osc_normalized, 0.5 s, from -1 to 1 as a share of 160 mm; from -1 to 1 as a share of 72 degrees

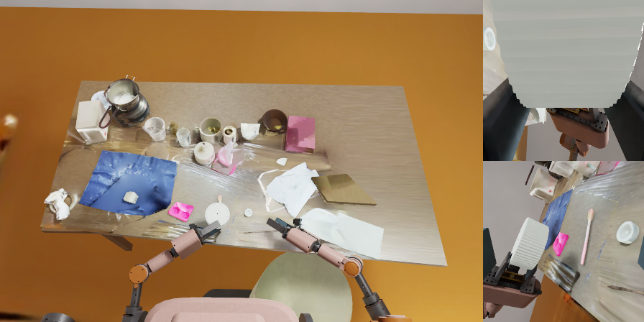R 385 -157 128, 56 80 -20, 28 -41 -87, 78. L 369 50 118, 55 -83 -2, 1 -1 100, 40. Camera 56 -34 1289, 44 0 -90, 1 -100 1

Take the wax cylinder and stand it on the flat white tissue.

[-0.045, 0.414, 0.005, 0.252, 0.215, 0.112, -1.00, 0.018, -0.150, 0.023, 0.000, 0.000, 0.001, 1.00]
